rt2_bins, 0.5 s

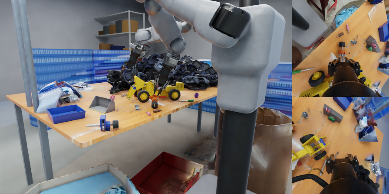R 709 34 123, 29 27 -92, 85 36 38, 71. L 428 53 58, 33 18 -93, 62 70 35, 19. Camera -249 853 295, 67 -71 -23, -73 -68 0

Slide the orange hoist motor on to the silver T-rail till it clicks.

0 128 128 128 128 128 128 48 114 134 151 93 114 118 117
